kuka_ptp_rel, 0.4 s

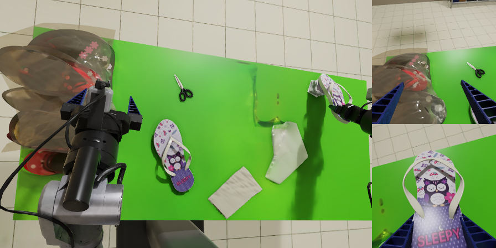R joints -35 -65 23 -43 -78 49 -99, 449 -616 128, 48 -15 -87, -29 -96 0, 71. L joints -8 10 8 -138 16 83 93, 441 228 274, 81 -12 -57, -15 -99 -1, 103. Camera 298 196 883, 12 -25 -96, -3 -97 25

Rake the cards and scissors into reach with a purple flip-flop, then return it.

R: PTP_REL {A1 -4.60, A2 -2.69, A3 2.50, A4 0.74, A5 -0.09, A6 14.31, A7 1.49}
R: GRIP(29.8)
